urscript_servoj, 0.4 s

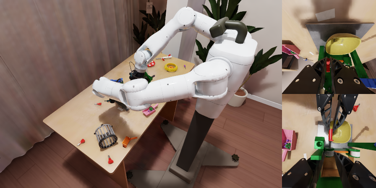R joints 17 -93 -54 -74 99 27 19, 467 65 89, 13 24 -96, 98 -16 9, 25. L joints 15 -52 14 -51 133 16 67, 480 140 84, -10 -69 -72, 99 -16 2, 10. Camera -54 745 856, 41 -59 -69, -82 -57 0
servoj([0.2931, -1.6214, -0.9391, -1.2938, 1.7268, 0.4689, 0.3304]) # right
rq_move(183) # right
servoj([0.2692, -0.9107, 0.2446, -0.8979, 2.3244, 0.2830, 1.1717]) # left
rq_move(225) # left

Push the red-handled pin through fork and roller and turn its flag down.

servoj([0.2931, -1.6226, -0.9391, -1.2938, 1.7268, 0.4689, 0.3298]) # right
rq_move(139) # right
servoj([0.2692, -0.9107, 0.2446, -0.8977, 2.3236, 0.2830, 1.1718]) # left
rq_move(255) # left
